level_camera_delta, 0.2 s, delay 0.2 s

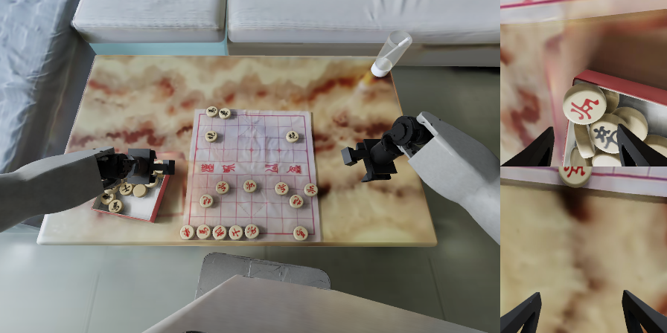R 335 683 268, -14 99 -5, -9 4 100, 67. L -309 740 299, 10 93 36, -3 37 -93, 52. Base. Head 8 68. Camera 822, 0 93 38, 100 0 0

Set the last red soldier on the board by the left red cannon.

R500500500500500500501 L506521508500496507499 B500500500
